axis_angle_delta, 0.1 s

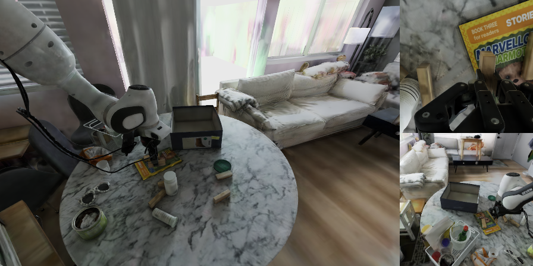R 559 -62 56, 0 1 -100, 63 78 0, 16. Camera 239 -525 582, 68 47 -57, 57 -82 0

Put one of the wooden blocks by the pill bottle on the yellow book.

position: -1.6 1.3 0.1; rotation: -0.03 0.01 1.00 15.1; gripper: 0.0
